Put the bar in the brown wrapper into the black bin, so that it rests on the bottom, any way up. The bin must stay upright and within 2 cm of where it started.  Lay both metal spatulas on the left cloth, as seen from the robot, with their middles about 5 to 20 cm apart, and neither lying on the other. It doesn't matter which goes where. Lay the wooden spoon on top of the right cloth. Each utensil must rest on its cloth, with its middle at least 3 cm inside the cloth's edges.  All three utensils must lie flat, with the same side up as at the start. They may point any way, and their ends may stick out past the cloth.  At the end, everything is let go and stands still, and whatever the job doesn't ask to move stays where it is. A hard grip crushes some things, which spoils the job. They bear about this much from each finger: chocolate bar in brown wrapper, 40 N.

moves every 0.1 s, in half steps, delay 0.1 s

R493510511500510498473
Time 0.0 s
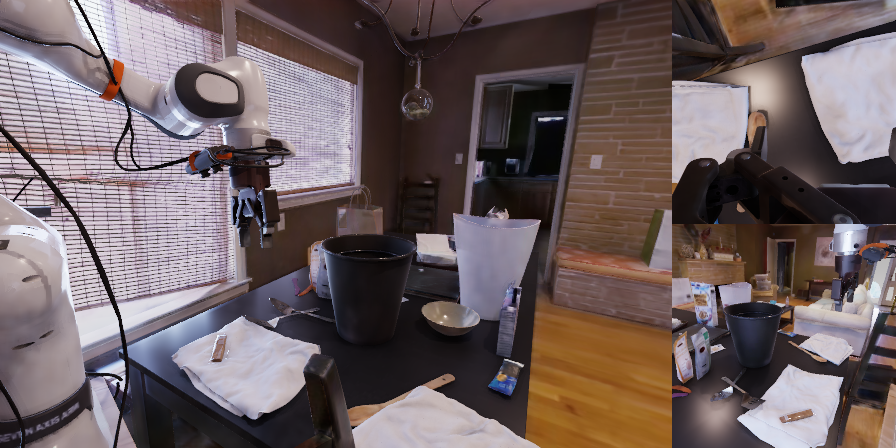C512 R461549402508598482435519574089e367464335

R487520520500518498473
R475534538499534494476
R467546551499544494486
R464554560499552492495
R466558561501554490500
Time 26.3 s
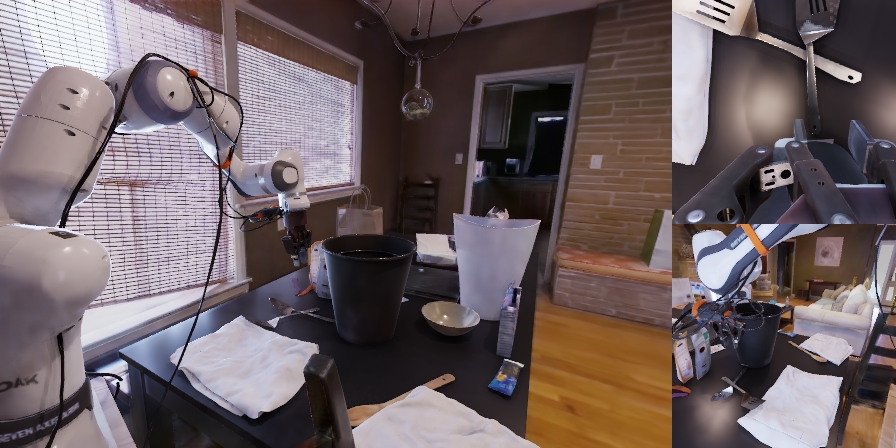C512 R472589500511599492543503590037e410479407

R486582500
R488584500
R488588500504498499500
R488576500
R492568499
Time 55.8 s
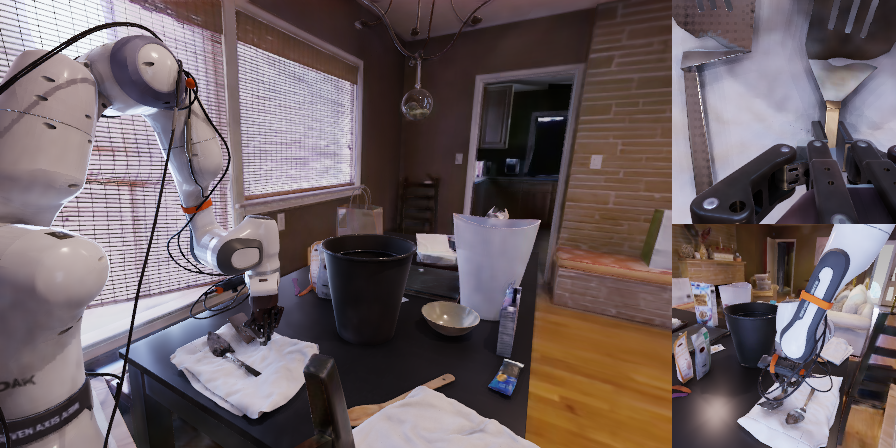C512 R453629451500600500551501586013e410472398

hold
R498496498
R498496498
R498496498
R498496498
R498496498
R498496498
R498496498
R498496498
R498496498
R498496498
R498496498
R498496498
R497498496
R497498496
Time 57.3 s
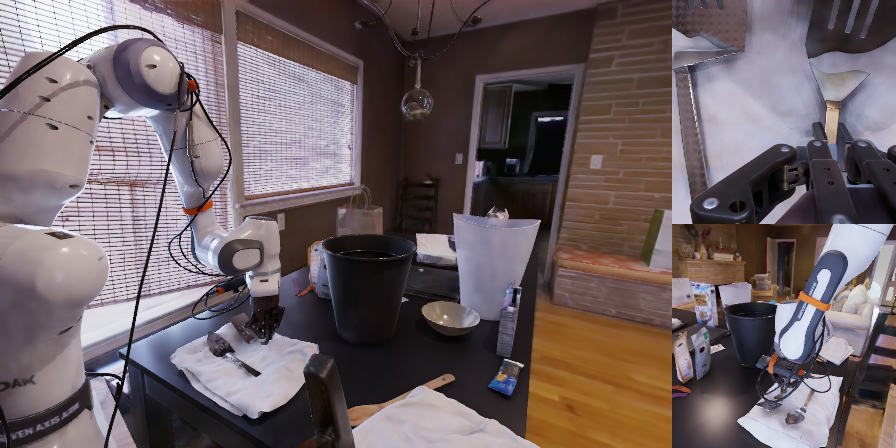C512 R454630451500600500551500586013e410473399

R497500494
R497500496
hold
hold
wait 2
R500498500500500500536
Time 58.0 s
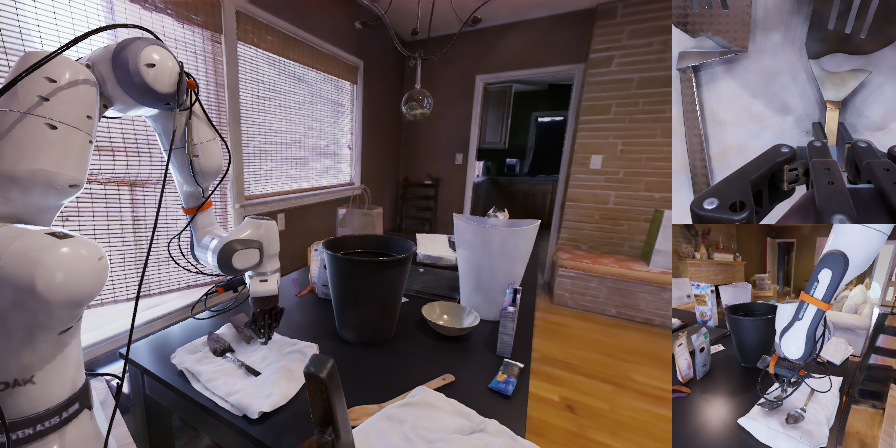C512 R453630451500600500551500586013e410472398

R500498500500500500536
R500496500500500500534
R500498498500500500525
R500472498500498500517
R499448496500496498508
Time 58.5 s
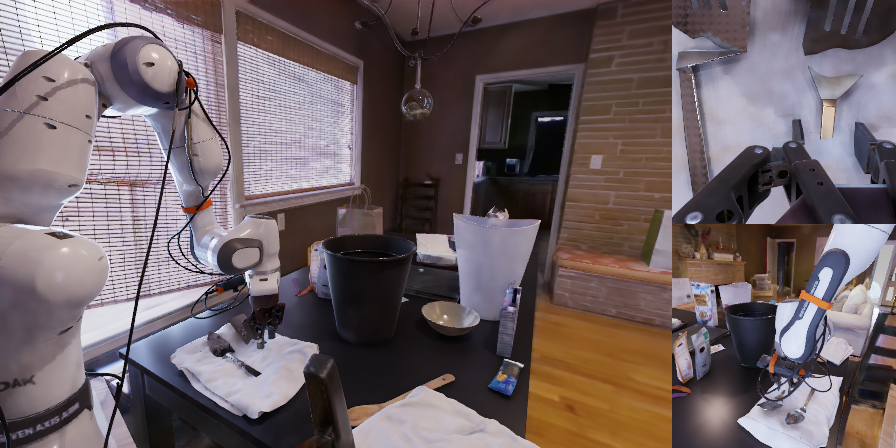C512 R453629451500600500551500586044e410471397

R519412489501488496500
R535384479503482493500
R558400467503478493500
R571424458503476493500
R578454452503474493500
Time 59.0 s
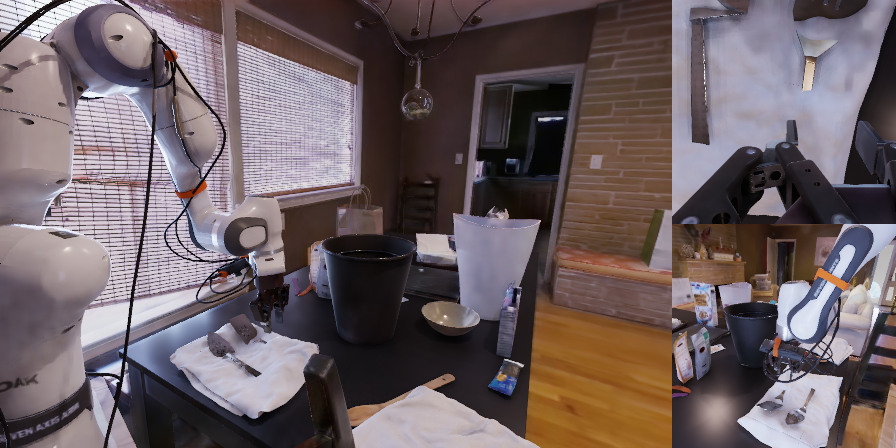C512 R460614450505600502542496591048e408466387

R561480461501478494500
R567494462499476494500
R576500467501474492500
R592502467503472490500
R581504472503478490500
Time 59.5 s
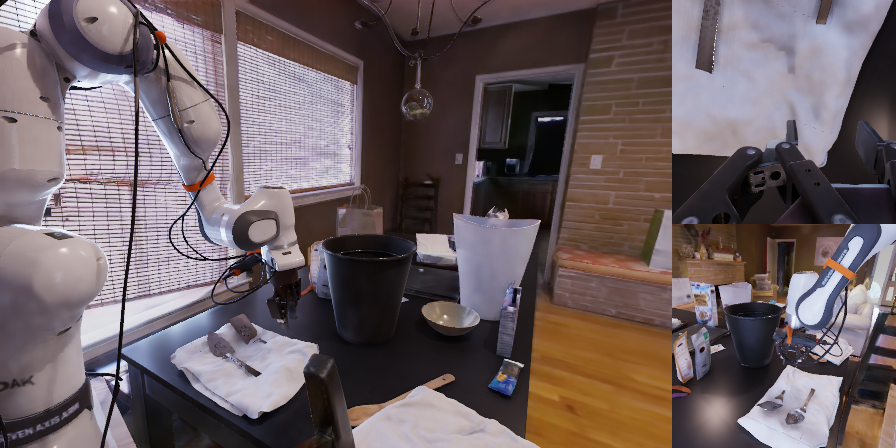C512 R472609443508600505529493596048e409463380

R585506474503478490500
R589510475503476490500
R599512474502474488500
R586514480501480490500
R590516481498478488500
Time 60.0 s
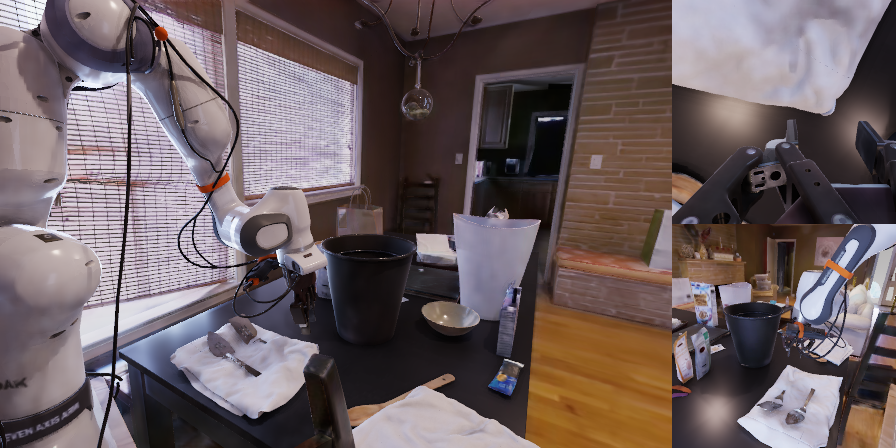C512 R485608436514599509514489598048e412464378

R595516484498476488500
R604518481500474486500
R589518485501480490500
R592520483499478490500
R596520482498476488500
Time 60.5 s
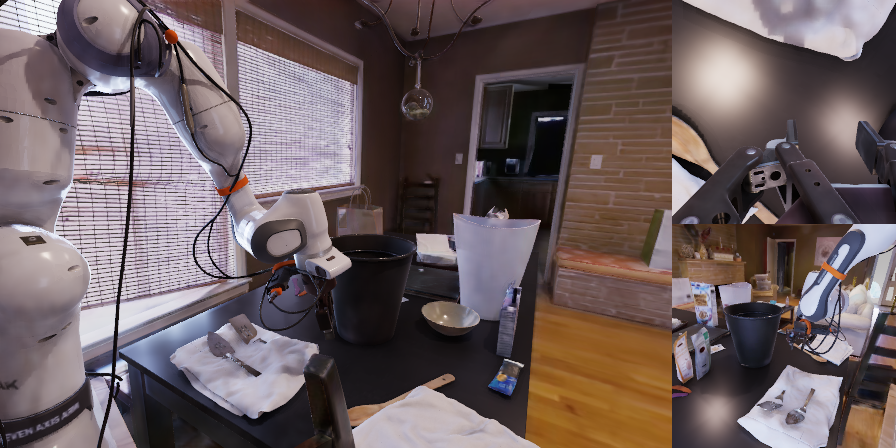C512 R498607431519598511501488599048e417465379

R608518478500474486500
R591520483500480488500
R594522480498480488500
R596522480498478488500
R606520479498474486500
